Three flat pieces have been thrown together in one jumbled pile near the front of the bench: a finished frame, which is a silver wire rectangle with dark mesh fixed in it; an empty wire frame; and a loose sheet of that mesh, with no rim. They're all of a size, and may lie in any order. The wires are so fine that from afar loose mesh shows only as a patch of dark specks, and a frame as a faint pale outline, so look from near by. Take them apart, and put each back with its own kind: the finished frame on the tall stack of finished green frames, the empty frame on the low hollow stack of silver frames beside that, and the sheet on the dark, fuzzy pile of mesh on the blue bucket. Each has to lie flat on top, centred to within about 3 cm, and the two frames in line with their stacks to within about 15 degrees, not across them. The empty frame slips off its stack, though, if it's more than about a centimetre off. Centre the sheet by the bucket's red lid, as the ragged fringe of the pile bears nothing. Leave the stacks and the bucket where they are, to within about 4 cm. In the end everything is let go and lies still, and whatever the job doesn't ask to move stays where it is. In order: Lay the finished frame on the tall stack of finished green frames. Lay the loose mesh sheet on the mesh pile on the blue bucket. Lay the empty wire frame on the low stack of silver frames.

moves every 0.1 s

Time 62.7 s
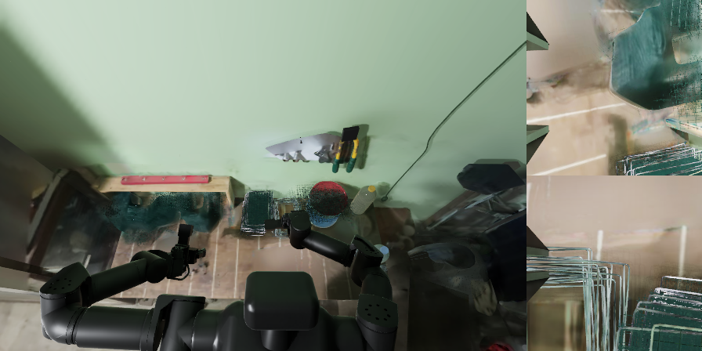C560 R530819347500600500494500600015e583737291 L423793324506591542599500485070e374682260

R499492500
R500482501
R502475502
R502482503
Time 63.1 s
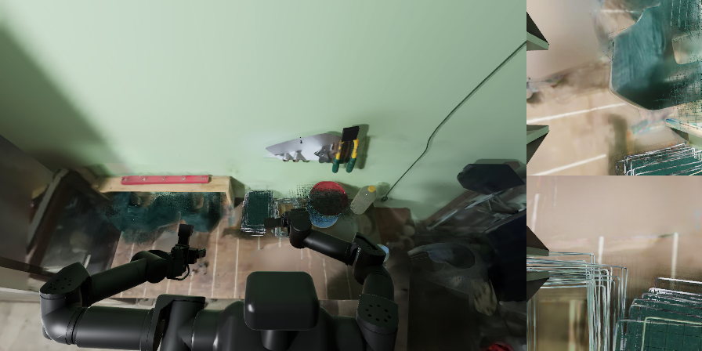C560 R529813347500600499494501600015e584735292 L423793324506591542599500485070e374682260

R502493503
R502500501
R502500501
R502500502
R501500502
R501500501
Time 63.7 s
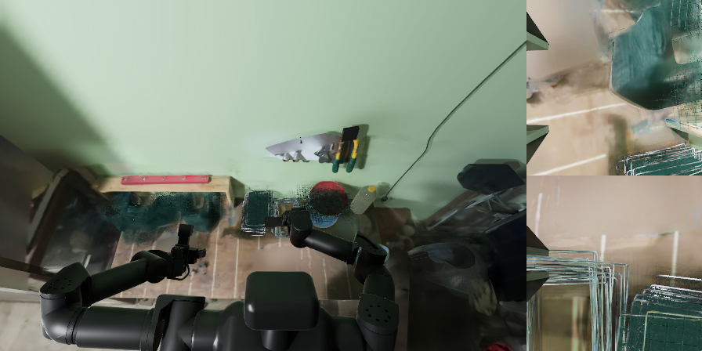C560 R530812347500600500494500600015e585735293 L423793324506591542599500485070e374682260

hold
hold
R503492488500500500540
R507485475500500500540
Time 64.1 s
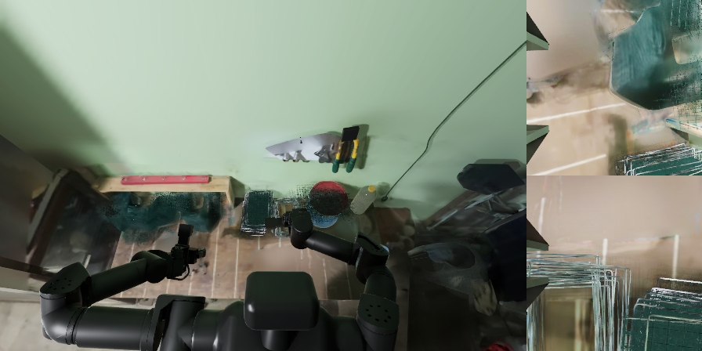C560 R531810344500600500494500600035e587734292 L423793324506591542599500485070e374682260

R506489478500499500540
R507492476500499500525
R511490471500500500514
R511490467499500500505
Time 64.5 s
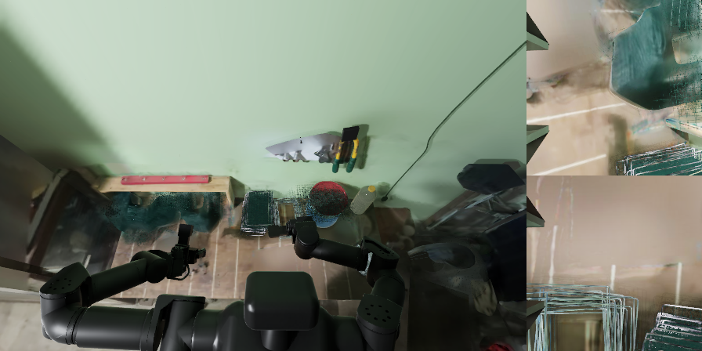C560 R534805334500600501494499600069e595733288 L423793324506591542599500485070e374682260

R512491468
R511493470
R511495473
R508496479
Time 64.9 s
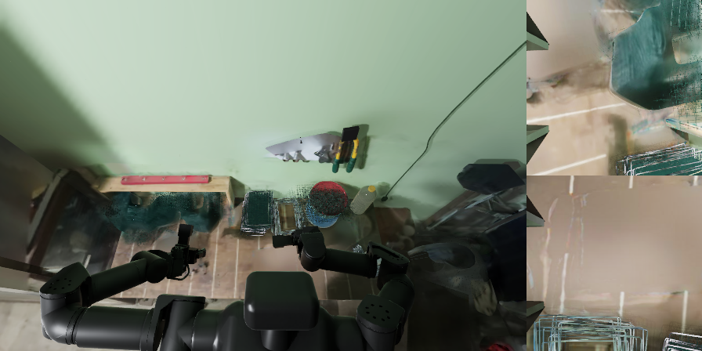C560 R538802324500600500494500600069e601732284 L423793324506591542599500485070e374682260

R506497483e509504487
R505498486e507505487
R504499486
R504498490
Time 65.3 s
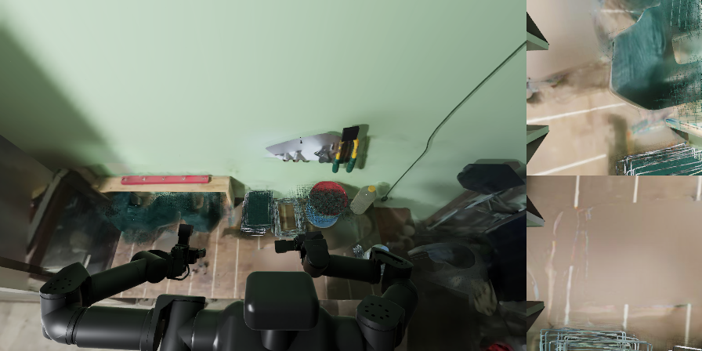C560 R540801319500600500494500600069e604733280 L423793324506591542599500485070e374682260

R503499491
R503500492
R503499492
R503499492
